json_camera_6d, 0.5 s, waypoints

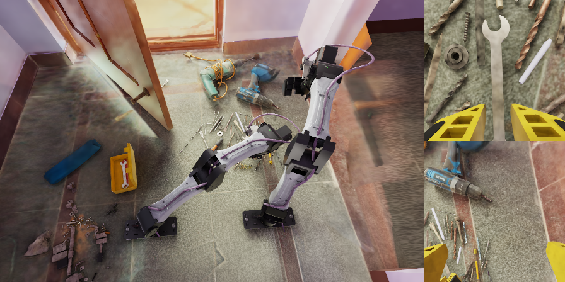R 342 -192 893, 3 -2 100, 100 6 -3, 94. L 180 41 1026, -14 13 98, 94 -28 17, 23. Camera 964, -1 -47 -88
{"right": {"position": [0.342, -0.192, 0.893], "rotation": [0.062, -0.998, -0.020, 0.998, 0.062, -0.033], "gripper": 0.094}, "left": {"position": [0.180, 0.041, 1.026], "rotation": [-0.297, -0.951, 0.088, 0.945, -0.280, 0.171], "gripper": 0.023}}

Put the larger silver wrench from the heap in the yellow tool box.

{"right": {"position": [0.342, -0.192, 0.893], "rotation": [0.062, -0.998, -0.021, 0.997, 0.062, -0.033], "gripper": 0.094}, "left": {"position": [0.182, 0.021, 1.002], "rotation": [-0.310, -0.950, 0.048, 0.944, -0.302, 0.130], "gripper": 0.000}}
